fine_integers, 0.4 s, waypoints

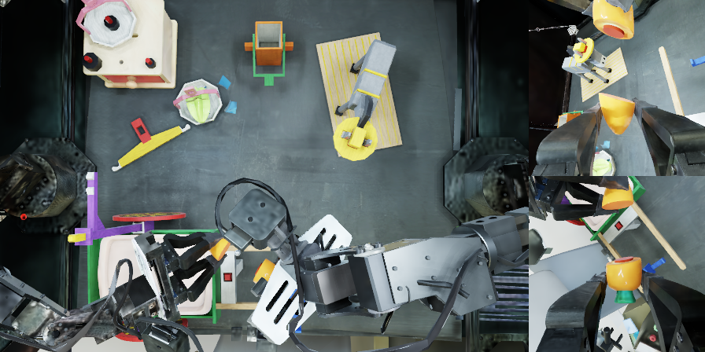R -124 -3 324, -18 42 -89, 68 -60 -42, 30. L -92 75 280, 36 -82 -44, -79 -2 -61, 29. Camera -3 0 852, 3 1 -100, 0 -100 -1
-12369,-349,32415,-24569,-10404,57,3029,-9155,7512,27980,14444,-20345,15247,2853

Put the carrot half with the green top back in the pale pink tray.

-12518,-617,32736,-24493,-10389,61,1762,-1398,10388,33213,17477,-15064,15331,1680
